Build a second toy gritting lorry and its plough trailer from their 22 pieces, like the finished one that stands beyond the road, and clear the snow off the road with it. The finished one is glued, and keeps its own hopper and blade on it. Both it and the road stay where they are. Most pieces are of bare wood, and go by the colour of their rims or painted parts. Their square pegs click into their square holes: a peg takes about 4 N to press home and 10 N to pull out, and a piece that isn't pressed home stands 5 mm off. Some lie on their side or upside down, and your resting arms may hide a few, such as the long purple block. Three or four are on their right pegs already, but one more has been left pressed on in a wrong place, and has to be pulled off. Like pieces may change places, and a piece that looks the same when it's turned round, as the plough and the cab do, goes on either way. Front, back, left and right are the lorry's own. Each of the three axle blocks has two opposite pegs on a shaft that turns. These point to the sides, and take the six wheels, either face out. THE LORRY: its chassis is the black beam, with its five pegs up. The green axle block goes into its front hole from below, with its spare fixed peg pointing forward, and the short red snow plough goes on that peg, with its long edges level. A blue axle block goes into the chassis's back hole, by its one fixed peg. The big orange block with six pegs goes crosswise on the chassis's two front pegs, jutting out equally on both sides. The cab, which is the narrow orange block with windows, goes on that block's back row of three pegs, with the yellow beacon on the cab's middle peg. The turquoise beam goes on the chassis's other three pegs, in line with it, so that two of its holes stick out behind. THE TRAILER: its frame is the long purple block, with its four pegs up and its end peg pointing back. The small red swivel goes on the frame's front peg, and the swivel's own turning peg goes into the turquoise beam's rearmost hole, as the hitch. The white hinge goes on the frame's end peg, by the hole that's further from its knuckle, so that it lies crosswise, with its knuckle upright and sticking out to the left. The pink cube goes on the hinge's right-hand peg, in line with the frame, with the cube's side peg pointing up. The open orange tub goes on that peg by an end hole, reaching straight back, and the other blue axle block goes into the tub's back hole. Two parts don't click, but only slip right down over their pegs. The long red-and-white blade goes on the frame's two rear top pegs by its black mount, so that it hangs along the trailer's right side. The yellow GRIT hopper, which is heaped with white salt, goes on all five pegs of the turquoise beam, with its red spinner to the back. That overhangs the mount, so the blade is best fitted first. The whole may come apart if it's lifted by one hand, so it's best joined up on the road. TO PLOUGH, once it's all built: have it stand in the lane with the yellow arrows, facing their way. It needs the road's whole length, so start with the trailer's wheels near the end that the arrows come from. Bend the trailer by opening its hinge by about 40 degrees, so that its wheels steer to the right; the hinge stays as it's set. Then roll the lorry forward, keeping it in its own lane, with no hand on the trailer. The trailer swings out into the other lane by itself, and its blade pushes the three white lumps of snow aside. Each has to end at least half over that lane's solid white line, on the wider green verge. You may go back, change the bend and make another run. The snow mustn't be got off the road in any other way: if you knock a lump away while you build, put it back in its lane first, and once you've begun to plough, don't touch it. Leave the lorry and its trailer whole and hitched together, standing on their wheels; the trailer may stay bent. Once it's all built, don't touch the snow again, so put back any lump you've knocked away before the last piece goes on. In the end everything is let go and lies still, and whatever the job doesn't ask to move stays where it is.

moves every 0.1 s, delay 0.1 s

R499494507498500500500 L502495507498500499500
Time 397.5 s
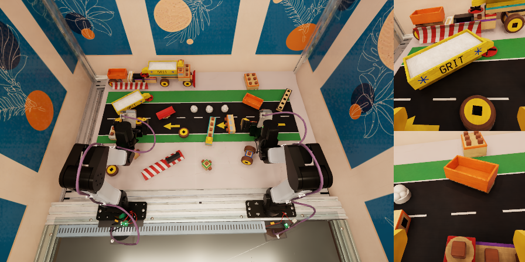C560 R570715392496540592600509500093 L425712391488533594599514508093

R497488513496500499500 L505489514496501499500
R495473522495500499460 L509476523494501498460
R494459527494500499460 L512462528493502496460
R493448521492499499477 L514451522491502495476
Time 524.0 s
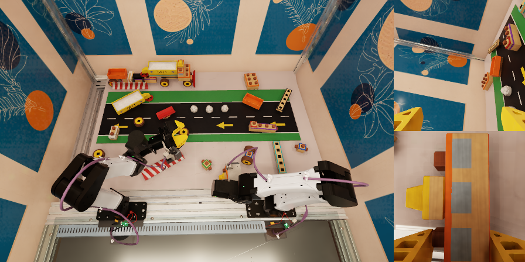C560 R535729317494590543600503507042 L490684358592494539513598484065

R507495519512506499490 L498504499
R507494519512506499490 L498504499
R508493518512506499490 L498504499
R508493519512506499490 L498504499
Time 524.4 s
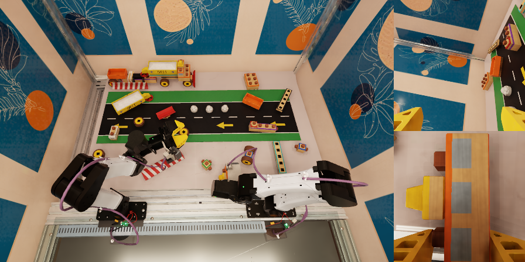C560 R535729317494590543600503507042 L490684358592494539513598484065

R508493519512506499490 L498504499
R508493518512506499490 L498504499
R508493519512506499490 L499503499
R508493519512507499490 L500503499
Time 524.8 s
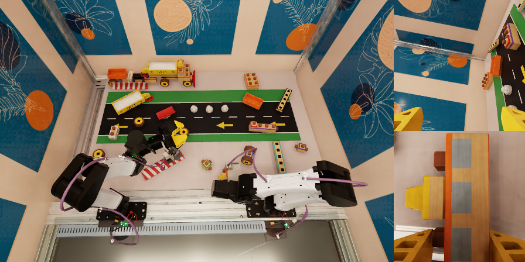C560 R535729317494590543600503507042 L490684358592495539512598486065

R508493519512507499490 L500502499
R508492519512506499490 L500502499
R508492518511506499490
R508493518511506499490
R508493518511506499490
R507492518511506499490
R508492518511506499490
R508492518511506499490 L500502500
R507492518512506499490 L501502500
R507492518512506499490 L501502500
R507492519511506499490
R507492519511507499490
R507492519511507499490
R507492518511506499490
R507492519512506499490
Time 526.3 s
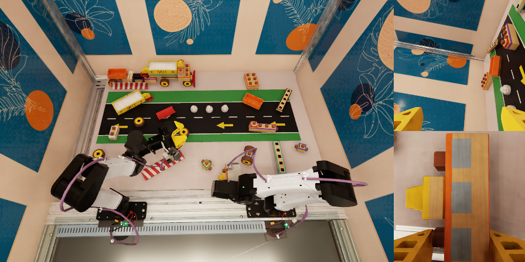C560 R535729317494590543600503507042 L490684357592495538511598485065

R507492519512507499490
R507492519511507499490
R507492519511507499490
R507492519511507499490
R506495519511507500490
R506498518511507500490
R506500517510506500490
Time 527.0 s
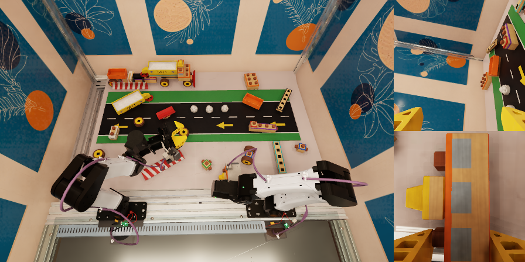C560 R535729317494590544600503507042 L490685357592496538511598485065

R507502516510506500490
R506502516510505500490
R507503515509505499490
R507504513508505499490
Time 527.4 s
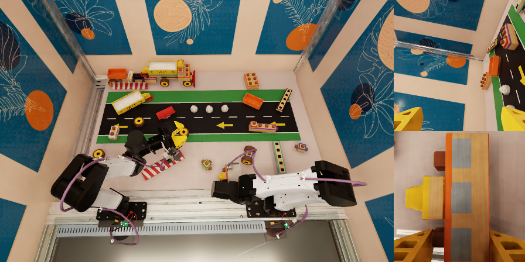C560 R535730318493588546600504506042 L490685357592496538511598485065

R508503512507505498490
R508503511506505498490
R509502510506505498490
R509502510505505498490
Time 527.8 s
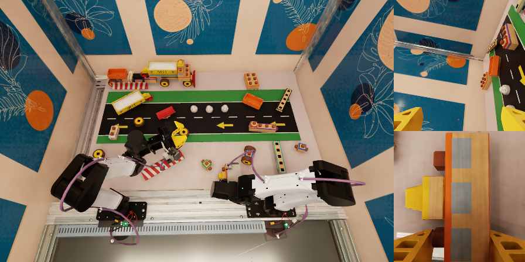C560 R534731319493588548600504506042 L490685357592496538511598485065

R509502509505504498490
R509502509505504498490
R510502509505504498490
R510501509505504498490
R510501509505504498490
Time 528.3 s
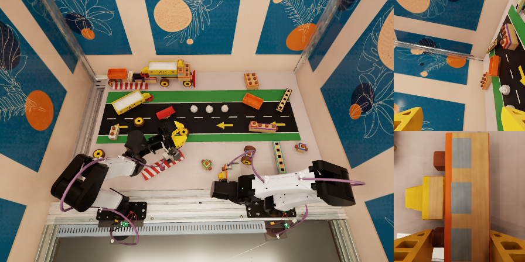C560 R534731319493587548600505506042 L490685357592496538511598485065

R510501509504504498490
R510501509504504498514
R510501509504504498513
R510501508504504498512
R508499508505504498500
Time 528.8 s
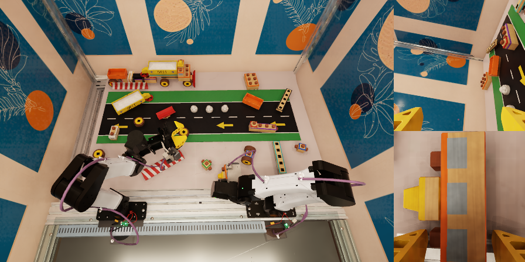C560 R535732319494588548600504505054 L490685357592496538511598485065

R505498508505503499500
R504498508505503499500
R505490503505503499500
R506482498505503499500
R503469496505503499500
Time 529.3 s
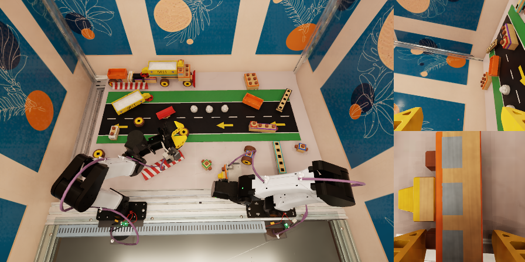C560 R536732318495588547600503505054 L490685357592496538511598485065

R499456497506503501500
R493449515509503502511
R491448532511503502511
R493449550514502500506
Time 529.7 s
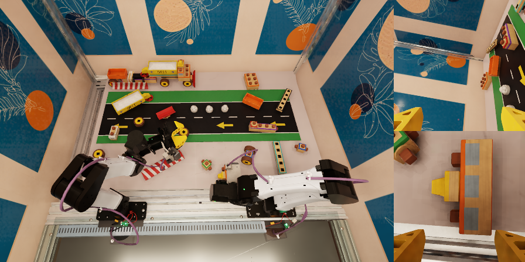C560 R531720318490587548600509504065 L490685357592496538511598485065

R494448559517500499500
R498447564518499497500
R499446566519499497500
R502451563519499497500
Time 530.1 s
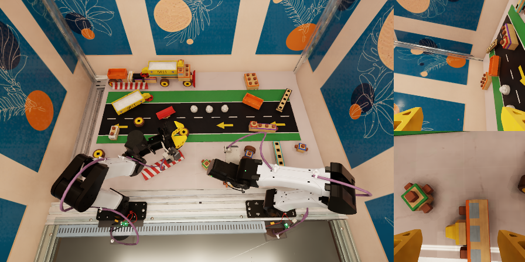C560 R530708335493583556600508501065 L490685357592496538511598485065

R504458557518500496500
R506463552516501495500
R504470539513501496500
R506471540513503496500
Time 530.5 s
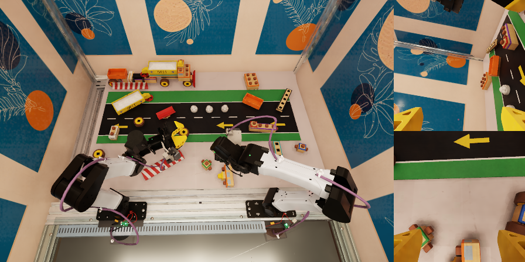C560 R532701349495578563600506501065 L490685357592496538511598485065

R511472543512504496500
R515471551513507496500
R510473541512505498500
R510475539511505498500
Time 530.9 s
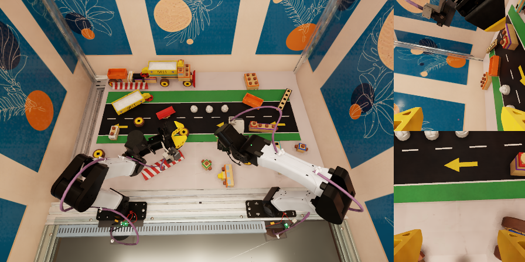C560 R537697359501575567600502496065 L490685357592496538511598485065

R514477542510506497500
R520477549510508497500
R514479539510506498500
R514482537509505499500
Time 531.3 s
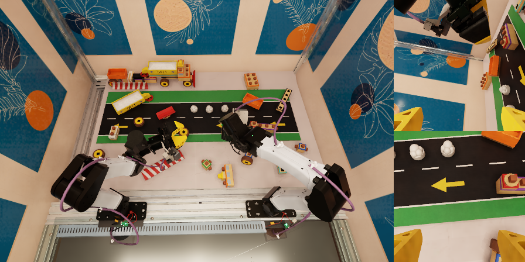C560 R543696369509572568599498490065 L490685357592496538511598485065

R517484539508505500500
R523485546508507499500
R516484537508505500500
R515486535508505500500
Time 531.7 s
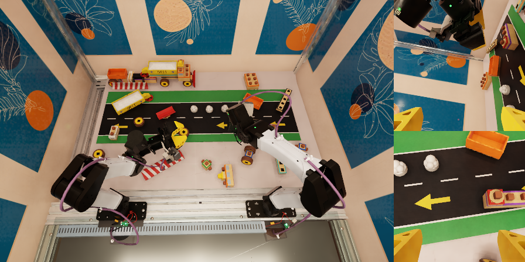C560 R550697378515572568599495483065 L490685357592496538511598485065

R519488537508506501500
R526491542507508500500
R520489535507506500500
R519490533507505501500
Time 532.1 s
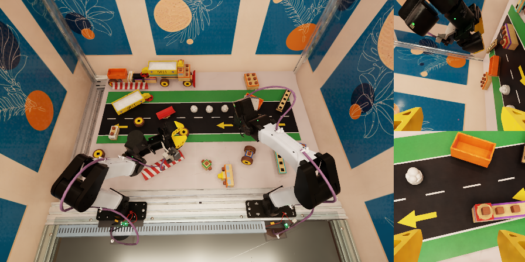C560 R558699385520572566597494477065 L490685357592496538511598485065

R523491534508505501500
R530495538507507501500
R523492532507506500500
R522493531507505501500
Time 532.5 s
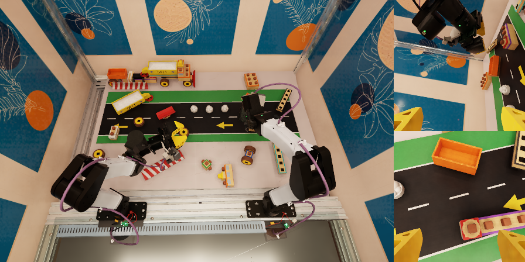C560 R567703391524573564595494471065 L490685357592496538511598485065

R526494531507506501500
R533498534507507501500
R527496529507506500500
R526496527507505500500
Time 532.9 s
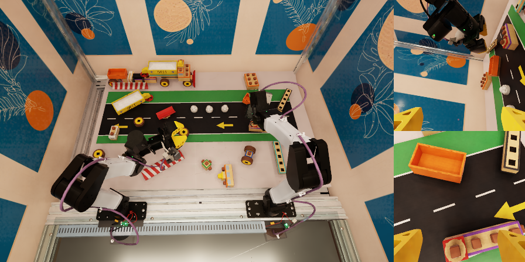C560 R575707396528574562593494465065 L490685357592496538511598485065

R528496528507505501500
R535501530507507501500
R529498526507506500500
R529499524507505500500
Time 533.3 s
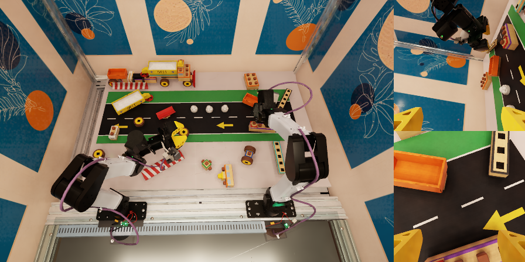C560 R585712399530575559591496459065 L490685357592496538511598485065

R531498524507505500500
R537502524507506500500
R541505523506507500500
R536503522507506500500
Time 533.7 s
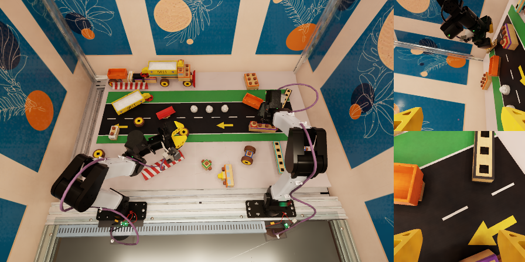C560 R594717402532576557589497454065 L490685357592496538511598485065

R530500522507505499500
R520493520507503499500
R515493522508502498500
R514493523508501498500
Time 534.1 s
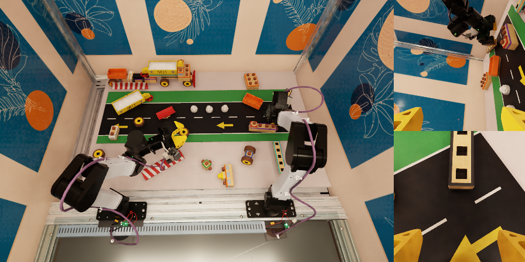C560 R600721403534576555587498450065 L490685357592496538511598485065

R515496523507502498500
R516496521506502498500
R513492519507502498500
R512491519507502497500
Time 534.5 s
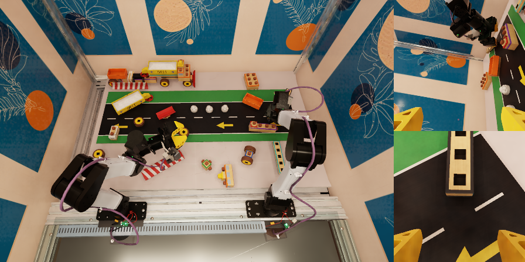C560 R602724405534576555587498450065 L490685357592496538511598485065

R511492519507501497500
R512494520506501497500
R512493519506502498500
R511491518506502498500
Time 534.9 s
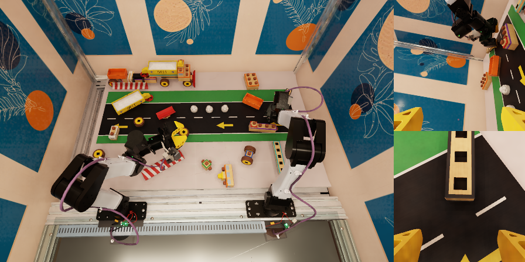C560 R603726407534576556587498450065 L490685357592496538511598485065

R510490517506502498500
R510490516506502497500
R510491515506502497500
R510491514506502497500
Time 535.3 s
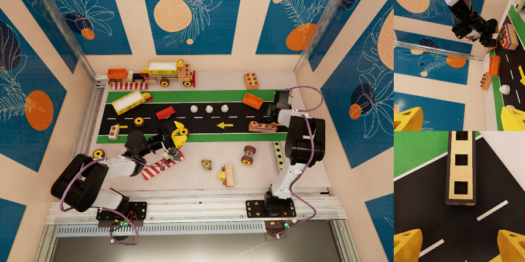C560 R603726408533576556587498450065 L490685357592496538511598485065

R510490514506502498500
R510490514506502498500
R510490513505502498500
R509490513505502497500
R509490513505502497500
R509491513505502497500
R509491513505501498500
R508491513505501498500
R509490513505502498500
R509490513506502497500
R509490513506502497500
R509490513505502498500
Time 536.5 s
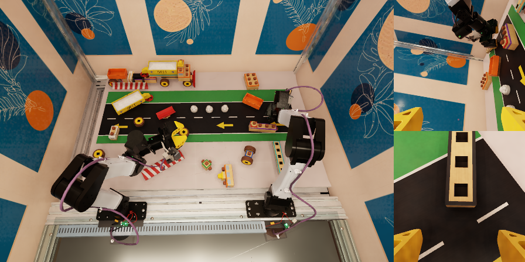C560 R603726408533575557587499450065 L490685357592496538511598485065

R509491512505502498500
R509491512505502498500
R509492511505502498500
R509491511505502498500
R509491511505502498500
R509491511505502497500
R509491511505502497500
R509491511505502498500
R509492511505502498500
R509492511505502498500
R509491511505502497500
R509491511505502497500
R509491511505502498500
R509492511505502498500
R508491512505502498500
R508490512505502497500
R509490511505502497500
R508490512505502498500
R508491512505502498500
R508491512505502498500
R508490512505502498500
R508490512505502498500
R508490512505502497500
R508490512505502497500
R508491512505502498500
R508491512505502498500
R508491512505502498500
R508491512505502498500
R508491512505502498500
R508490512505502498500
R508490512505502497500
R508490512505502497500
R509490512505502497500
R508490512505502498500
R508491512505502498500
R508491512505502498500
R508490512505502498500
R508490512505502498500
R508491512505502498500
R508490512505502498500
R508490512505502497500
R508490512505502497500
R508490512505502498500
R508491512505502498500
R508490512505502498500
R508491512505502498500
R508490512505502498500
R508490512505502498500
R508490512505502497500
R508490512505502497500
R508490512505502498500
R508490512505502498500
R508490512505502498500
R508490512505502498500
R508490512505502498500
R508490512505502498500
R508490512505502497500
R508490512505502497500
R508492510505502498500
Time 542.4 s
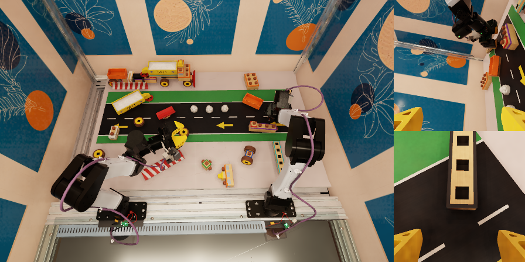C560 R604725409533575557587499450065 L490685357592496538511598485065

R507493509504502498500
R507493508504502498500
R507494508504502498500
R507494508504502498500
R507494508504502498500
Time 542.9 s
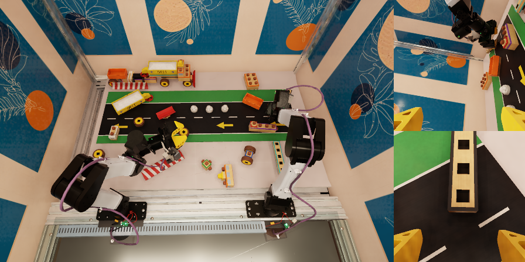C560 R604725409534574558587500450065 L490685357592496538511598485065

R507494507503502498500
R507494507503502498500
R506495507503502498500
R506495506503502498500
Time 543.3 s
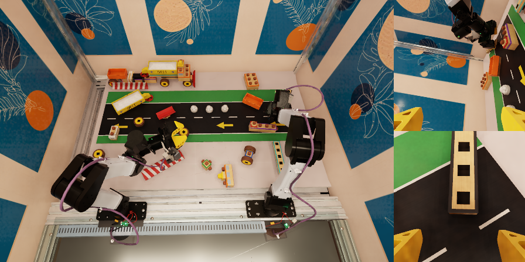C560 R604724410534574558587500450065 L490685357592496538511598485065

R506495506503502498500
R506495505502502498500
R506495505502502498500
R506495505502502498500
R509500509502502499500
R511504512502502499500
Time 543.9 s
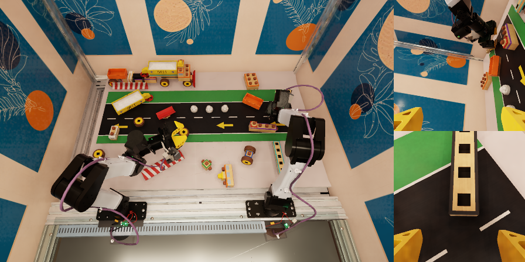C560 R604724410534574559587500450065 L490685357592496538511598485065

R511504512502502499500
R510504512503502499500
R508501513503501499500
R508500514504501499500
